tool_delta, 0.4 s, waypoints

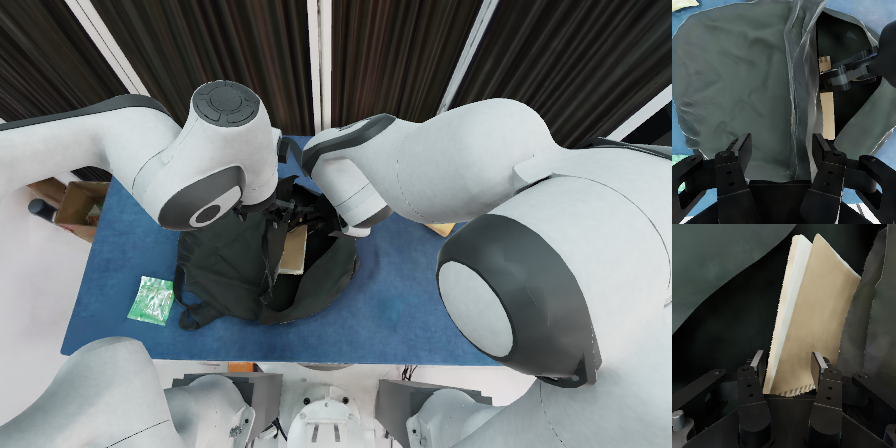R -69 800 312, -64 76 -12, -74 -65 -14, 43. L -134 638 269, -7 100 1, 98 7 -18, 54. Camera 844, 2 93 37, 100 -2 0

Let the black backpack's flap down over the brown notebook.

R500469366501506492499 L500500500500500500501
